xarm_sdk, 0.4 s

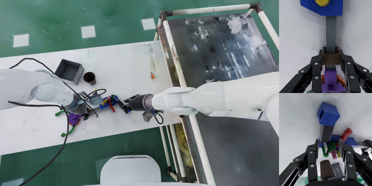R 324 49 55, 18 51 -84, -76 61 21, 39. L 283 248 18, 0 0 -100, -91 -41 0, 31. Camera 138 0 809, 32 -6 -95, -2 -100 5
right.set_servo_cartesian([323.7, 48.8, 54.7, 166.1, 29.9, -135.8])
right.set_gripper_position(340)
left.set_servo_cartesian([282.9, 248.2, 18.0, -179.9, 0.2, -66.0])
left.set_gripper_position(275)

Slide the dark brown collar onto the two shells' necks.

right.set_servo_cartesian([323.6, 48.7, 54.9, 166.1, 29.9, -135.8])
right.set_gripper_position(346)
left.set_servo_cartesian([279.0, 254.6, 17.8, -179.9, 0.1, -66.1])
left.set_gripper_position(0)
